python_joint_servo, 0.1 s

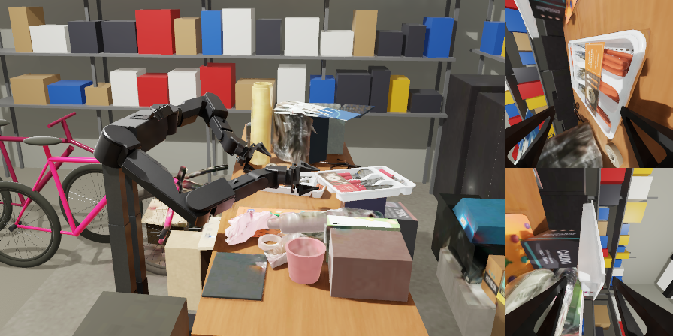R joints -61 8 60 -69 37 10 43, 798 8 169, 99 12 0, 0 0 100, 69. L joints 80 -78 -107 125 3 1 -46, 524 325 92, 88 0 -47, -47 1 -88, 100. Torso joints 17. Base. Camera 978 -1591 794, -24 91 -34, 97 26 0
right.servo_j([-1.060, 0.138, 1.041, -1.201, 0.644, 0.181, 0.745])
right.gripper.move(0.069)
left.servo_j([1.397, -1.364, -1.872, 2.183, 0.054, 0.020, -0.805])
left.gripper.move(0.100)
torso.move(0.017)
base.move(0.000, 0.000, 0.000)

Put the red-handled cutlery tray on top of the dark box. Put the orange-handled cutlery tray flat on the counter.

right.servo_j([-1.028, 0.180, 1.041, -1.325, 0.643, 0.225, 0.814])
right.gripper.move(0.070)
left.servo_j([1.435, -1.386, -1.847, 2.212, 0.079, -0.007, -0.810])
